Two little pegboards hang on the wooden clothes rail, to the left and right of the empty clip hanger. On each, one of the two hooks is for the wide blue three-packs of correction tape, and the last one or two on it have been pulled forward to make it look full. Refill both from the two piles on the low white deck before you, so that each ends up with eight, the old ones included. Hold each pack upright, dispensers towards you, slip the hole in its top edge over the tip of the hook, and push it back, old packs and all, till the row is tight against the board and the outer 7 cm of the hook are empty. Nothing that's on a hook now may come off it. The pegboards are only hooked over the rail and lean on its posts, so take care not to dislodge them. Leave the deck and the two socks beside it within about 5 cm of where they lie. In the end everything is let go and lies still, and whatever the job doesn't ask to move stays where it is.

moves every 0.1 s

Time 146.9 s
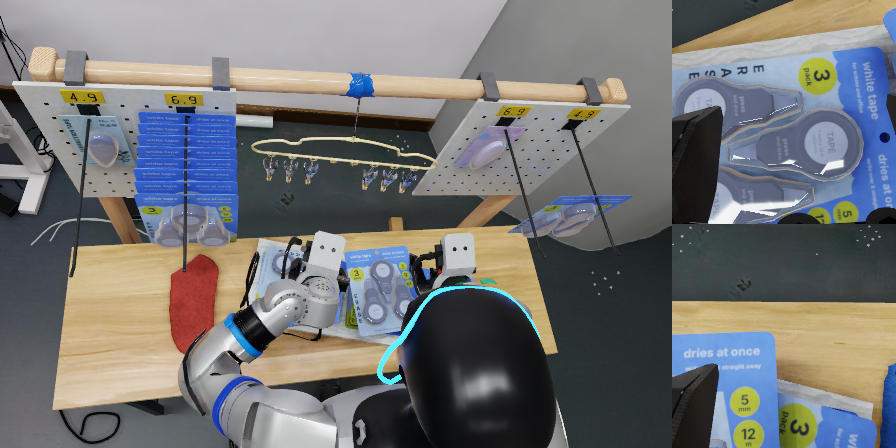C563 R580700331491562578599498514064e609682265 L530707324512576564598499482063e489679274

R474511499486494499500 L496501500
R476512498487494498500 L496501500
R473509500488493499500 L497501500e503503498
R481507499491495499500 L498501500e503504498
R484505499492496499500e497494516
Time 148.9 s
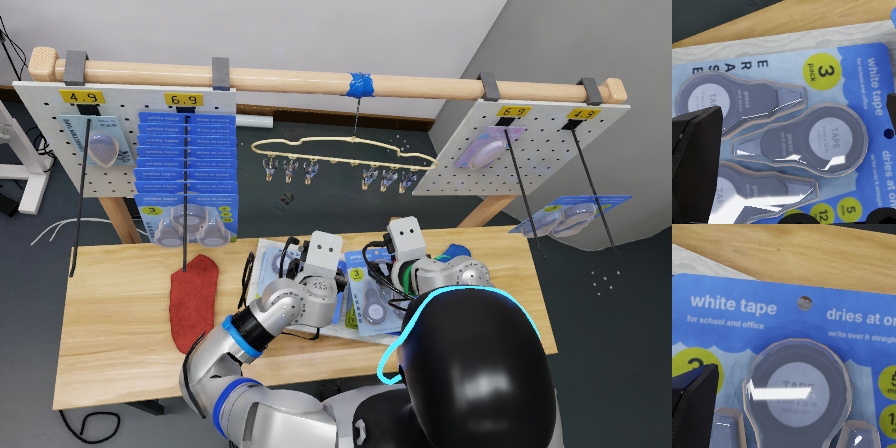C563 R561707329486584552596499528064e599679283 L529707324512576563598499482063e489680273

R500499502
hold
hold
hold
hold
R500507500
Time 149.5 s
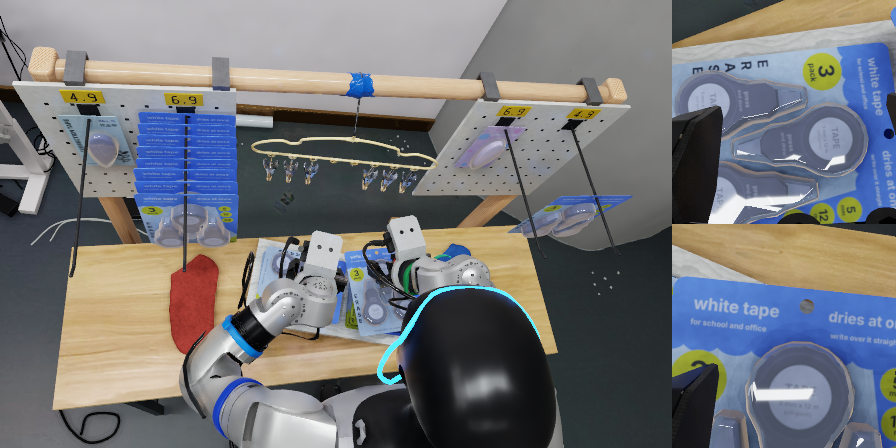C563 R561707329485584551596500528064e599679283 L529707324512576563598499482063e489680273

R499514500
R499519499
R499520499
R499516499
R499512499
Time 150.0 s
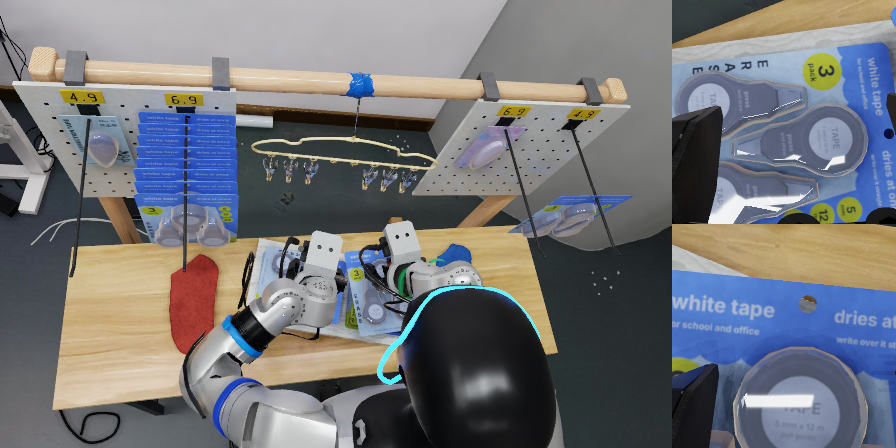C563 R561713330486584552596499528064e599680281 L529707324512576563598499482063e489680273

R499508498499500500494
R499505497499500500494
R499503497
R498503497
R498502497
